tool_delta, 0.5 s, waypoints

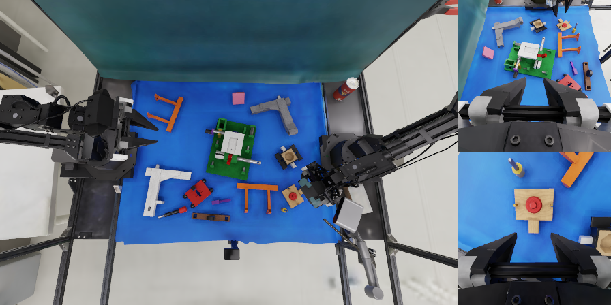R 316 739 18, -19 96 -20, -48 9 87, 56. L -191 500 153, 82 58 2, 1 1 -100, 28. Camera 801, 2 98 21, 100 -2 0

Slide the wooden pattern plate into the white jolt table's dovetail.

R498499502500498499501 L500500500500500500501
